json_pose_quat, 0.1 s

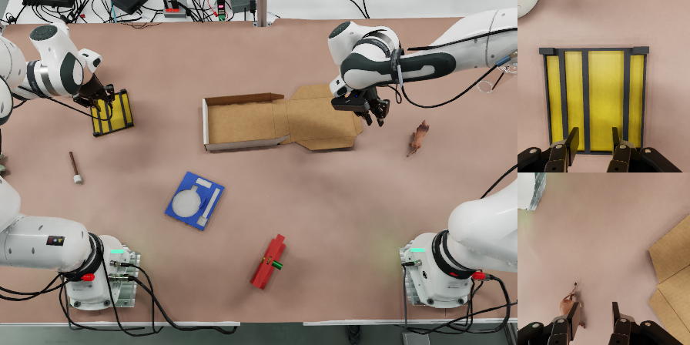R 429 -375 113, -40 -49 -78, 44 64 -63, 40. L 524 588 75, -2 2 -100, 31 -95 -2, 40. Camera -91 14 1037, 34 1 -94, 0 -100 -1
{"right": {"position": [0.429, -0.375, 0.113], "rotation": [0.121, -0.287, -0.898, 0.310], "gripper": 0.040}, "left": {"position": [0.524, 0.588, 0.075], "rotation": [0.010, -0.988, -0.155, 0.008], "gripper": 0.040}}

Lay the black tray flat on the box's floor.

{"right": {"position": [0.430, -0.422, 0.111], "rotation": [0.099, -0.228, -0.905, 0.345]}, "left": {"position": [0.533, 0.598, 0.066], "rotation": [0.000, -0.989, -0.150, 0.001]}}
